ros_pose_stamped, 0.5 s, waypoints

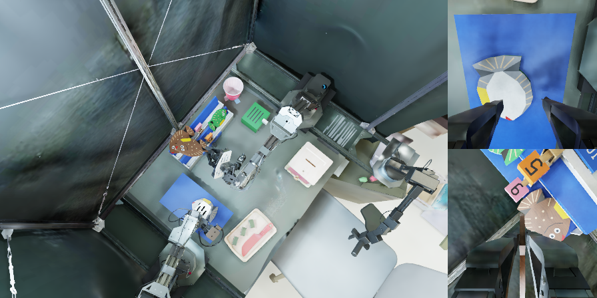R 207 13 207, 91 -21 -36, -14 66 -74, 7. L 65 256 132, 1 -9 -100, -1 100 -9, 51. Camera -40 195 1511, 14 -17 -97, -78 -62 -1
right_pose: {position: {x: 0.2068, y: 0.0129, z: 0.2072}, orientation: {x: -0.275, y: 0.776, z: -0.305, w: 0.479}}
right_gripper: {position: 0.0067}
left_pose: {position: {x: 0.0653, y: 0.2564, z: 0.1324}, orientation: {x: -0.007, y: 0.999, z: -0.044, w: 0.003}}
left_gripper: {position: 0.0513}

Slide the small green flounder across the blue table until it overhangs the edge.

right_pose: {position: {x: 0.2243, y: -0.0055, z: 0.2313}, orientation: {x: -0.187, y: 0.823, z: -0.266, w: 0.466}}
right_gripper: {position: 0.0000}
left_pose: {position: {x: 0.0655, y: 0.2561, z: 0.1324}, orientation: {x: -0.006, y: 0.999, z: -0.044, w: 0.003}}
left_gripper: {position: 0.0512}
